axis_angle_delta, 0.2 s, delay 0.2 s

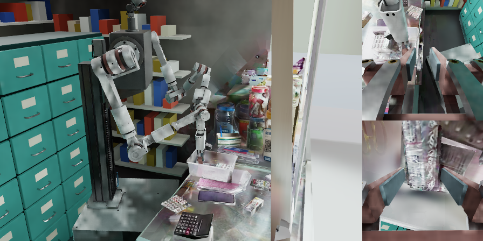R 423 -193 44, 5 15 -99, -14 -98 -15, 59. L 387 -79 231, -21 -64 -74, -95 31 0, 23. Base. Camera 385 -1649 811, -4 94 -34, 100 5 0

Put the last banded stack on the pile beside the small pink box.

right position: -0.3 0.3 -0.4; rotation: 0.33 0.94 0.12 0.8; gripper: 6.0
left position: 0.0 0.0 0.0; rotation: -0.47 0.73 0.49 0.1; gripper: 2.4
base: 0.0 0.0 0.0
